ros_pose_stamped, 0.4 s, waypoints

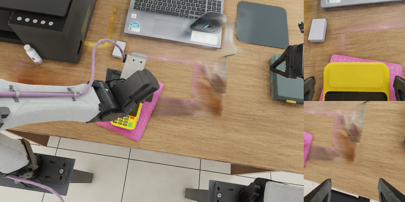R 298 -293 257, 28 27 -92, 15 -96 -24, 53. L 298 69 84, 74 -5 -67, -9 -100 -2, 89. Camera -3 8 714, 35 -1 -94, 14 -99 6
right_pose: {position: {x: 0.2980, y: -0.2933, z: 0.2573}, orientation: {x: -0.979, y: -0.057, z: -0.149, w: 0.129}}
right_gripper: {position: 0.0527}
left_pose: {position: {x: 0.2981, y: 0.0690, z: 0.0843}, orientation: {x: 0.912, y: -0.047, z: 0.407, w: 0.007}}
left_gripper: {position: 0.0887}

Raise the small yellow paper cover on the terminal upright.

right_pose: {position: {x: 0.2985, y: -0.2937, z: 0.2574}, orientation: {x: -0.978, y: -0.058, z: -0.151, w: 0.131}}
right_gripper: {position: 0.0535}
left_pose: {position: {x: 0.3047, y: 0.0661, z: 0.1066}, orientation: {x: 0.857, y: -0.039, z: 0.514, w: 0.019}}
left_gripper: {position: 0.0896}
